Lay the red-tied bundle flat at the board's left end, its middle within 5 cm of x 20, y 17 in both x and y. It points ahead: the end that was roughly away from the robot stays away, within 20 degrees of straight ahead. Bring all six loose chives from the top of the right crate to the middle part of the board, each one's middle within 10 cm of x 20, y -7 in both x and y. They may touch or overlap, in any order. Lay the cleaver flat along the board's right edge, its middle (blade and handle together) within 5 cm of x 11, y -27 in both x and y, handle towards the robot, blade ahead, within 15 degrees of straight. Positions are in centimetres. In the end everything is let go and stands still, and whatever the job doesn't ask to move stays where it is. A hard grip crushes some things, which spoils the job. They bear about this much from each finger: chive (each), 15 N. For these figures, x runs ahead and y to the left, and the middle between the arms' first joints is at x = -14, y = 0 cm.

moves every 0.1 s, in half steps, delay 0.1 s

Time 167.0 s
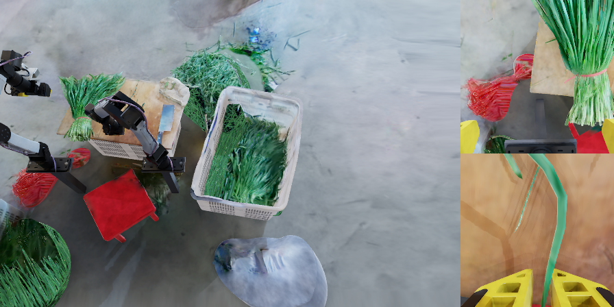C563 R356830448504599515600496504011 L277773465499597524600501498093

R500500498500500500522
R502500498500500500522
R502500498500500500513
R502500500
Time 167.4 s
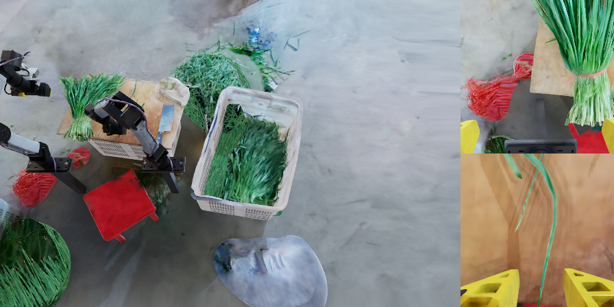C563 R356830448504599515600496503032 L277773465499597524600501498093

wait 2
R506472499
R512444498498502500500
R552418497
R587398500497504505500
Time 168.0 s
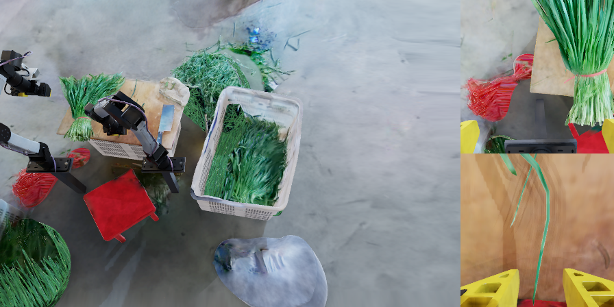C563 R357828447505599515600495503032 L277773465499597524600501498093

R637422495494504503500
R671464484490502497500
R686500470483496492500
R677506467483492494500
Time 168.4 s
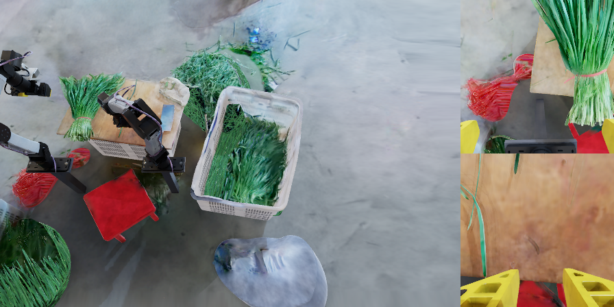C563 R377816450502599517600499495032 L277773465499597524600501498093

R658500474486486498500
R648498475488482502500
R634500475488480502500
R626502474488478504500
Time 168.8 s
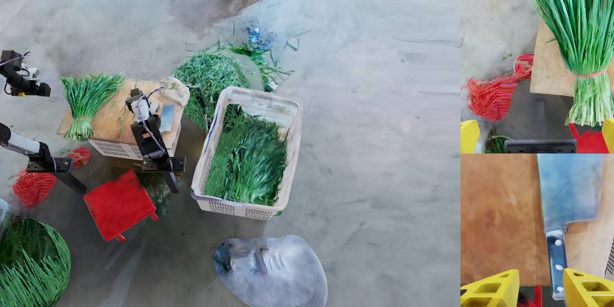C563 R406816448505599513599497487032 L277773465499597524600501498093

R616502475489474506500
R612502480491472507500
R617502483493472507500
R624498490495472509500
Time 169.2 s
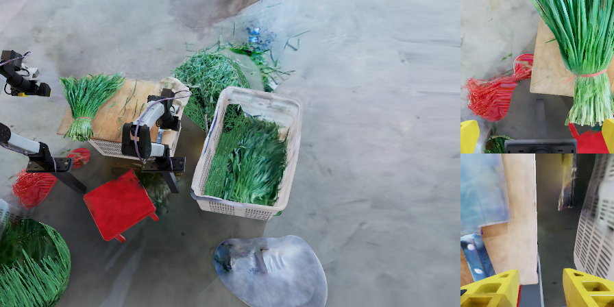C563 R429816445506600507599495484032 L277773465499597524600501498093

R638494503501472508500
R649492509507472505500
R654504502508474503500
R657514496508476501500
